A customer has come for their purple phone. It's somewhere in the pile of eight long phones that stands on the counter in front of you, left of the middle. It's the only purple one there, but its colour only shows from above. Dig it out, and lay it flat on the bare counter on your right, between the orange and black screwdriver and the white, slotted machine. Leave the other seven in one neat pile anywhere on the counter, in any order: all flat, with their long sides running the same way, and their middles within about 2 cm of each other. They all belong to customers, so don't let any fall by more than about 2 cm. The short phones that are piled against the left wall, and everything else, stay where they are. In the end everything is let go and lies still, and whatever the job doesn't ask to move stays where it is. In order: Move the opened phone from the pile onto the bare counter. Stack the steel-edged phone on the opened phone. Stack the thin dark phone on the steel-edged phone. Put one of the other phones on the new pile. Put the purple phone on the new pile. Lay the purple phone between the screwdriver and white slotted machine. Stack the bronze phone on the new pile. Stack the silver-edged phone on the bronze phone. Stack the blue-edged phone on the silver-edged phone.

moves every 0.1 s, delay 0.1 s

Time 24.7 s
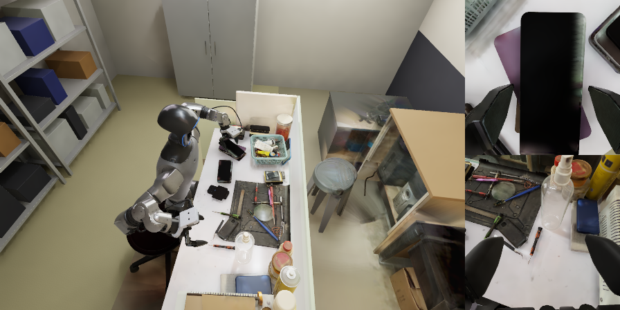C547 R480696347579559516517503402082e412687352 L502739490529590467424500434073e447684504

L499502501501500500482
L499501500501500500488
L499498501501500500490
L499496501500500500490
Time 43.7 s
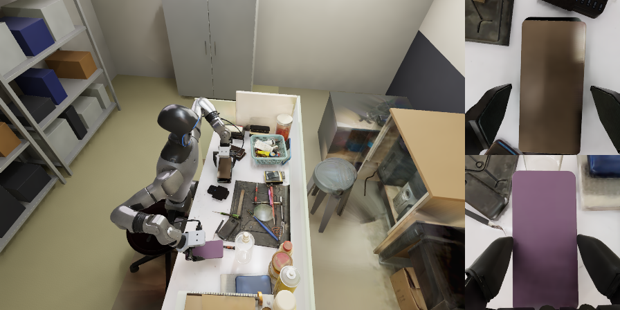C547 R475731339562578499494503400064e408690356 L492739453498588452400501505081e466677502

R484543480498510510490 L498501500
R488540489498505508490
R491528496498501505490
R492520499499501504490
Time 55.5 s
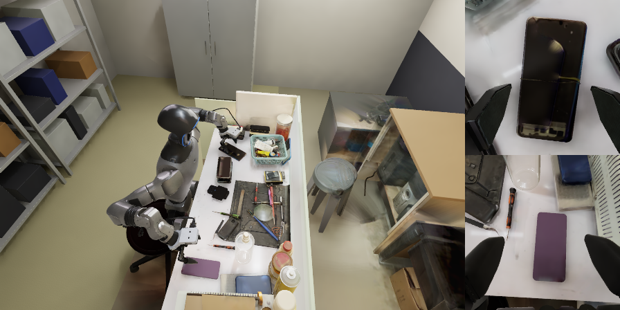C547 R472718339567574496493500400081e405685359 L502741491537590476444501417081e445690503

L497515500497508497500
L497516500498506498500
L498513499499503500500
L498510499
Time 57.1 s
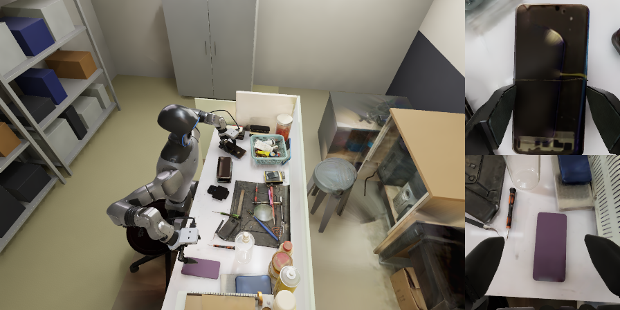C547 R472718339567574496493500400081e405685359 L502744492538588472438502421069e443691503

L501498497
L500498498
L500498498
hold
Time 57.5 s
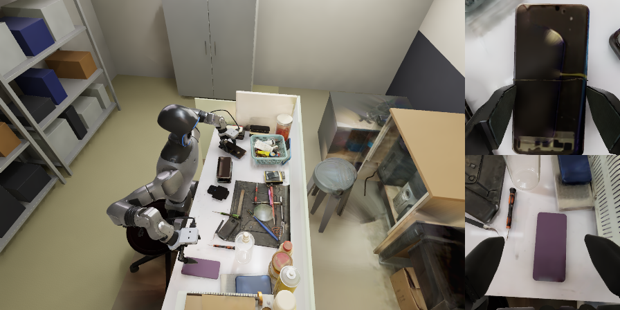C547 R472718339567574496493500400081e405685359 L502744492538588471438501421069e443691503

hold
hold
hold
L500490500
L500480500
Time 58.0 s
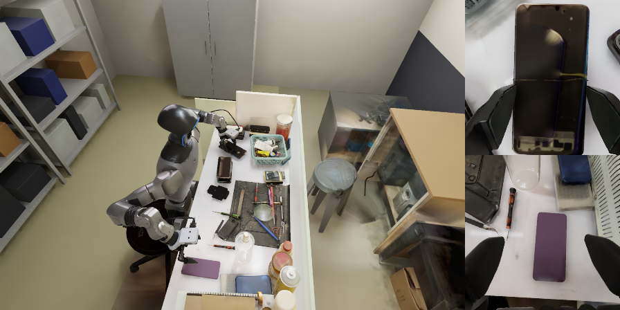C547 R472718339567574496493500400081e405685359 L502743491538588471438501422069e443690503

L500469496500504500490
L499464491500507500490
L497472479500515499490
L494483469499522499490
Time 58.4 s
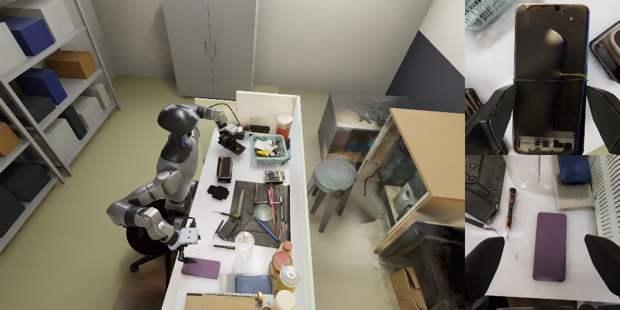C547 R472718339567574496493500400081e405685359 L501733489535588469433500426069e443686503

L491493458499531499490
L489497453500536499490
L488500451501538499490
L485502450501538500490
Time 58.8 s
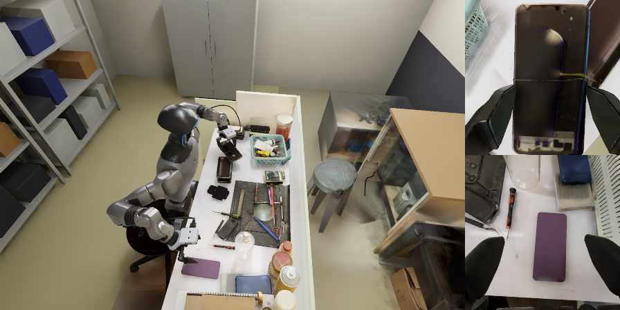C547 R472718339567574496493500400081e405685359 L498730474521587456410500456069e447683504

L486504455500534500490
L488505459500531500490
L492510473500520500490
L495514483499512500490
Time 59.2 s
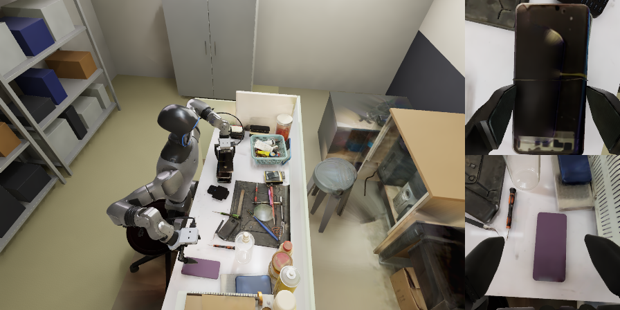C547 R472718339567574496493500400081e405685359 L493731458501588453400500498069e457680504

L497513493498504501490
L500510497
L502506501
L501504501
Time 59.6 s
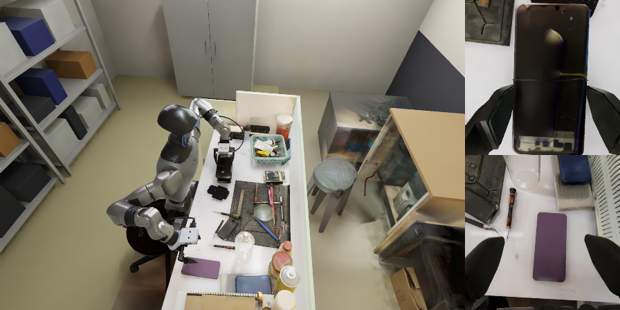C547 R472718339567574496493500400081e405685359 L491734454496587452400499506069e462678503

L501502501500499499514
L501502502501499499514
L501502502501499499510
L501502502
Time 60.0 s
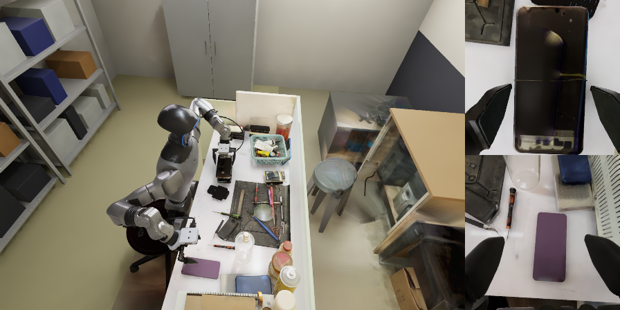C547 R472718339567574496493500400081e405685359 L492735454497587451400500506081e462678503

L501501502
hold
hold
hold
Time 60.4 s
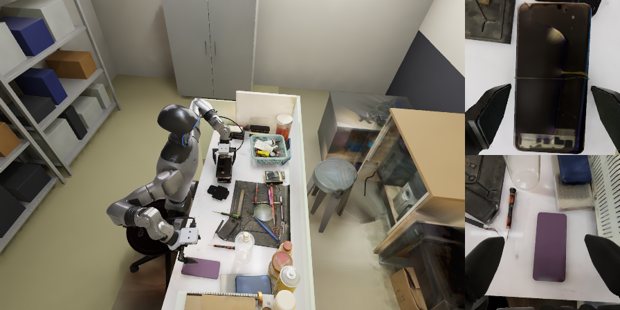C547 R472718339567574496493500400081e405685359 L492735455498588452400500505081e462678503

L500489500500499500500
L500479501
L503471507498490500500
L504469514496482500500
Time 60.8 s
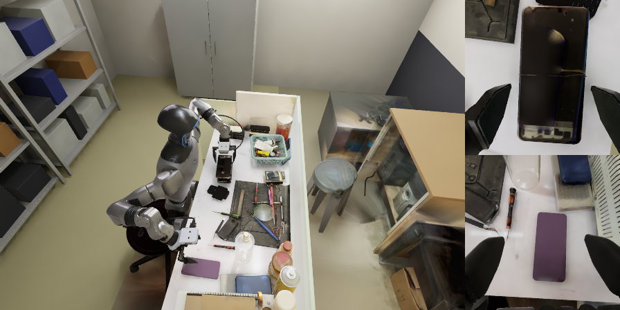C547 R472718339567574496493500400081e405685359 L492731456500588452400501503081e459679504

L507473526494469499500
L509477534493461499500
L509481538492458498500
L508482537493459497500
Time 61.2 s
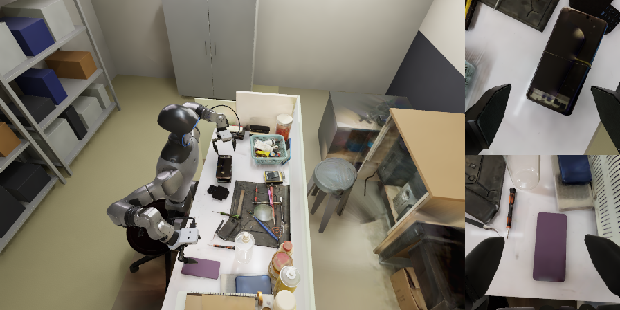C547 R472718339567574496493500400081e405685359 L495722465521584449407502464081e447685504

L507486530495468497500
L505489522497476498500e487499496
L503493512498488499500e494496498
L501496505498494500500
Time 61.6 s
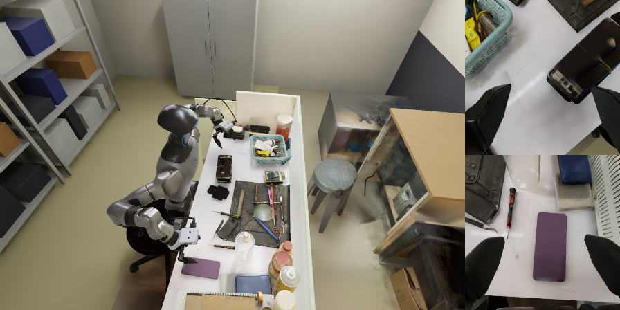C547 R472718339567574496493500400081e405685359 L498718475541580456426501433081e439688502

L501498501
hold
hold
hold
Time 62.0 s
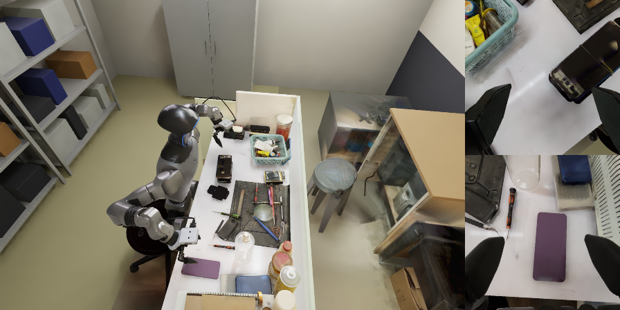C547 R472718339567574496493500400081e405685359 L498718475543579457428501431081e438687502

hold
hold
hold
hold
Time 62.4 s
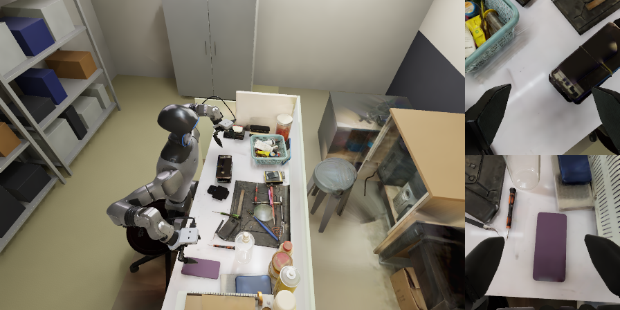C547 R472718339567574496493500400081e405685359 L498717475543579456428500430081e438687502

hold
hold
hold
hold
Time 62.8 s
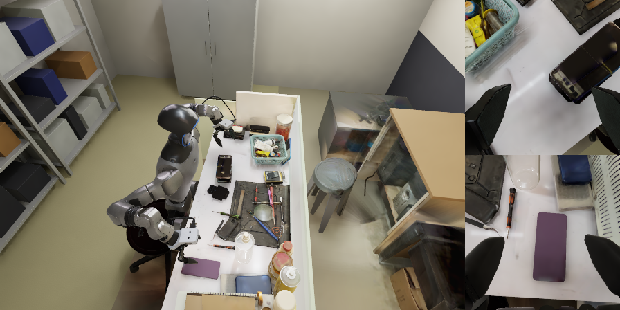C547 R472718339567574496493500400081e405685359 L498717476543579456428500430081e438687502

hold
hold
hold
hold
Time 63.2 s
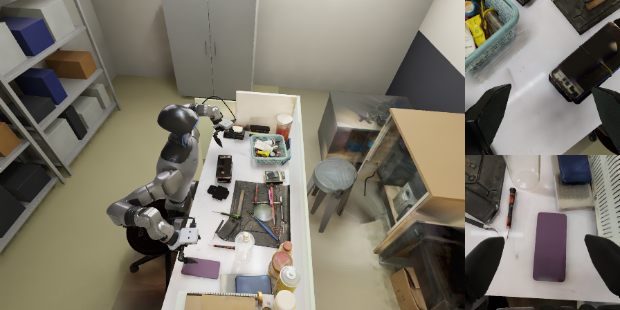C547 R472718339567574496493500400081e405685359 L498717476543579456428500430081e438687502

hold
hold
hold
hold
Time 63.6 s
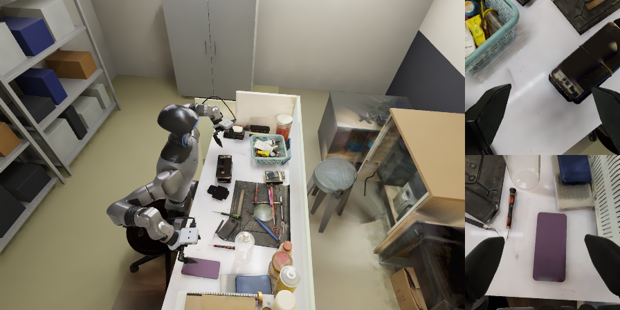C547 R472718339567574496493500400081e405685359 L498717476543579456428500430081e438687502

done
